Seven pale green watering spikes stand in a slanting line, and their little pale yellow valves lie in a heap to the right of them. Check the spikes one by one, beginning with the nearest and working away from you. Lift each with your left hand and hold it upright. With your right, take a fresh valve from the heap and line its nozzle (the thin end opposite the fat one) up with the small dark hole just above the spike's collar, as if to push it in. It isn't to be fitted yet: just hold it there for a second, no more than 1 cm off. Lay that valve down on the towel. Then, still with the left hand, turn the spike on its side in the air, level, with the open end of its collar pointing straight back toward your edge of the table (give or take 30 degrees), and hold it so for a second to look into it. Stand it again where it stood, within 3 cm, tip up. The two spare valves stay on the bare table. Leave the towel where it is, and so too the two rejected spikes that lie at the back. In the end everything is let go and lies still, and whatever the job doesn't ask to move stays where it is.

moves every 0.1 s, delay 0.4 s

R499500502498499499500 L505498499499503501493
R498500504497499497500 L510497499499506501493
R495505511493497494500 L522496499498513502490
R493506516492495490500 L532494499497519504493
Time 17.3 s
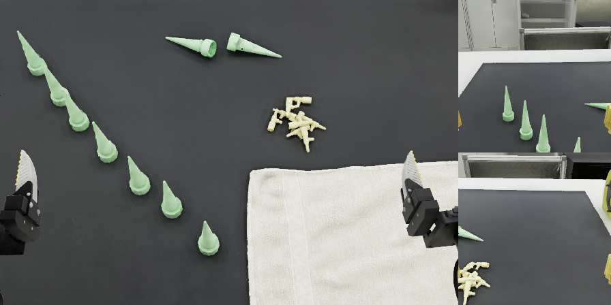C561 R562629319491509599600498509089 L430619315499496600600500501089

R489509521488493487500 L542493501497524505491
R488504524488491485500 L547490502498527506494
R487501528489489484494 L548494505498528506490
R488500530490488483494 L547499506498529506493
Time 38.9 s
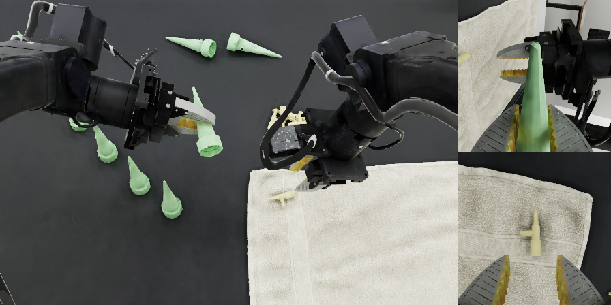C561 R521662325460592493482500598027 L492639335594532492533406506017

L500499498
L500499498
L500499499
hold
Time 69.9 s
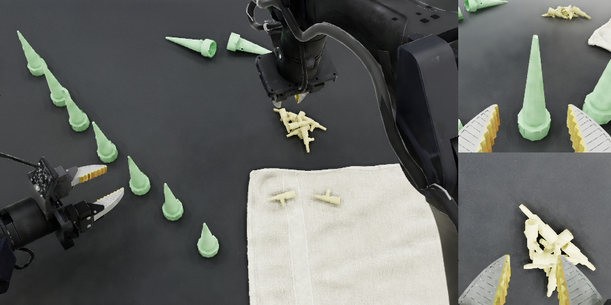C561 R521666362497600508596501528027 L456663328578526557559498419041

R501502499
R501502499
R501502499
R501502499
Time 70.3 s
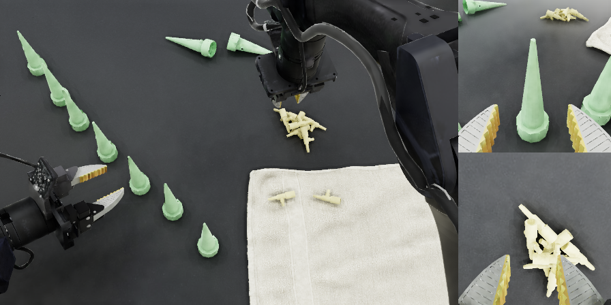C561 R521666362497600508596500528027 L456663328578526556559498419041

R501502499
R500502499
R501502499
R501502499
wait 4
R501505502
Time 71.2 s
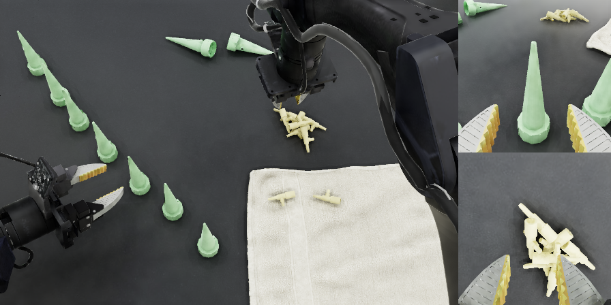C561 R521666362497600508596500528027 L456662328578525557559499419041

R501510503
R502521505 L501501501
R503528506 L502502501
R503528504 L508507505
R504523501 L514511508
R504514501 L515517505496500499500
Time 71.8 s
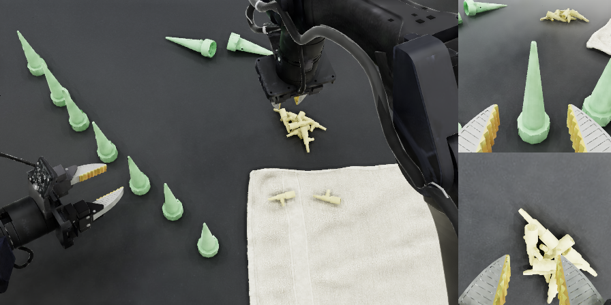C561 R520668363497600508596501528027 L456663328578525557559499419041

R503506502 L513517504494499499500
R503505500 L511515504495499499500
R503505500 L511513504496499499500
R503505500 L509513503496499499500
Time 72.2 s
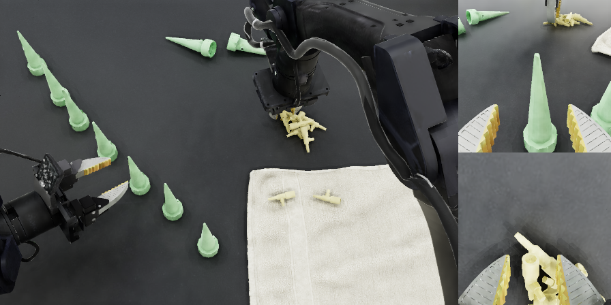C561 R520677364497600508596500529027 L458663330578524557558503419041

R503505501 L509512503496499500500
R503505501 L508512503496499500500
R503504502 L509511502
R503504502 L508511502
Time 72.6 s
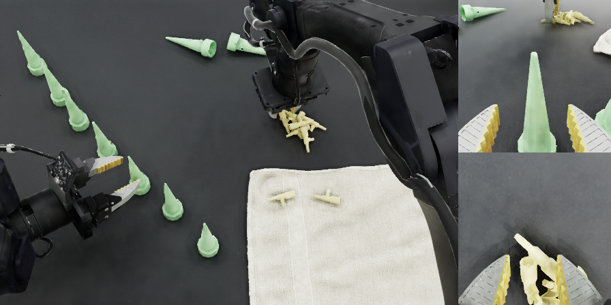C561 R520677364497600508596500529027 L461665332579524557558502419041

R503504502 L506510500
R503504502 L503509499
R503504502 L502508498
R503504502 L502508498
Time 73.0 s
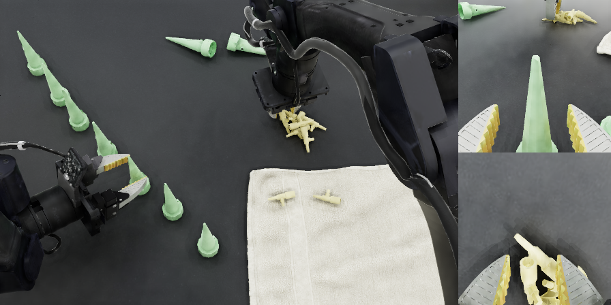C561 R520677364497600508596500529027 L464666334578524557559501419041

R503504502 L502507498
R503504502 L502507497
R503504502 L502506498
R503504502 L502504498
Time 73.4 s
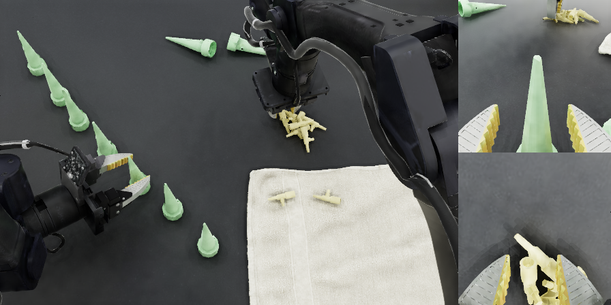C561 R520677364497600508596500529027 L464667335578525558559500420041

R503504502 L501502499
R503504502
R503504502
R503504502
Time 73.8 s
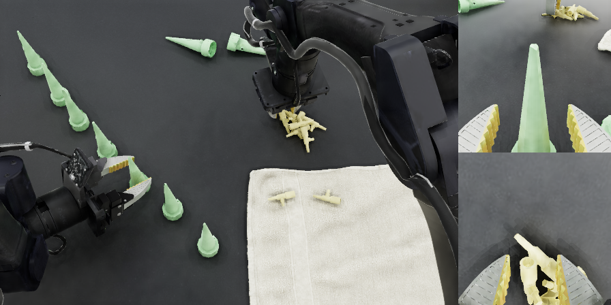C561 R520677364497600508596500529027 L464669334578525557559499419041

R503504502
R503504502499501500473 L500500499500500500460
R503504502499501500473 L500500500500500500460
R501504500498501501491 L500500499500500500483
R501504500498501501491 L500500499500500500484
R501504500499501501491 L500500499500500500484
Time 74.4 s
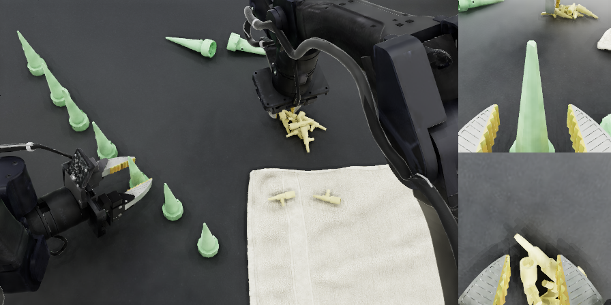C561 R520677364498600509596500529018 L465669334578526557559499419029

R501504500 L500501499500501500484
R501502500 L504493499
R500501501 L508485500
R500499504 L515472501
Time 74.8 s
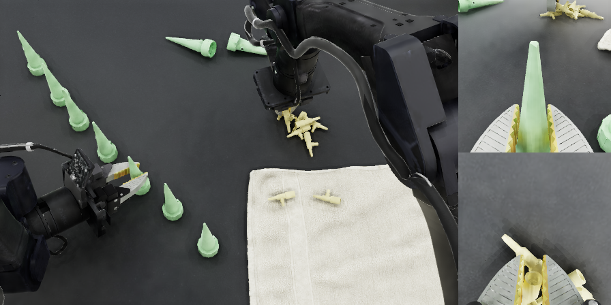C561 R521677365498600509596499529010 L465669334578525557559499419016

R499498507 L519460502502502500490
R499496509 L520456503
R498484510500502501491 L526451504503503499490
R498472511500503502491 L534448505502505499490
R496463509502509504491 L539447509504507499490
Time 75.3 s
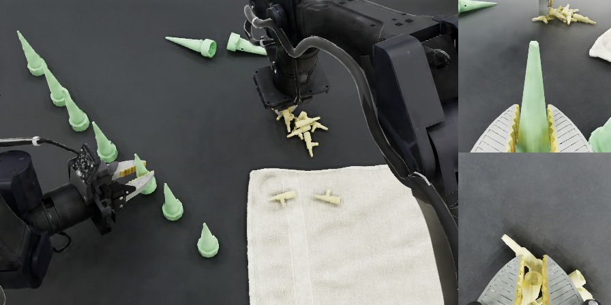C561 R520677365499600508596499529010 L468665334579527555557497418016

R493457509504515507491 L540447511506507499490
R492460501504522509491 L534457509505506499490
R489457499505526511491 L529464507504505499490
R487453496505529512491 L517473507504503499490
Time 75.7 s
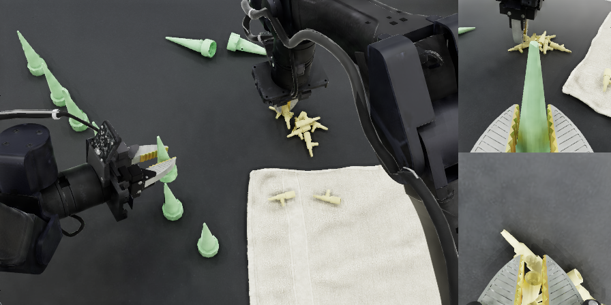C561 R520675366500600505596499528010 L479653333583528548551495414016

R485450493505530512491 L508480506504501499490
R484452492504530512491 L502485505504499499490
R484455490503530512491 L501486504503499499490
R482457489502529512491 L501486504503500499490
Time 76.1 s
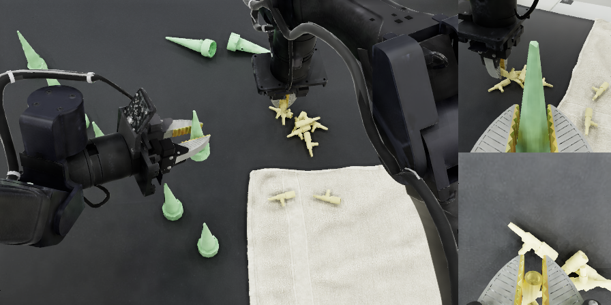C561 R519671365497600503599503510010 L490643335587527541543496410016

R480456488502529513491 L501486504503500499490
R479456488501528513491 L501487503503500499490
R480455489501529513491 L500492501
R480456488500529513491 L500497500
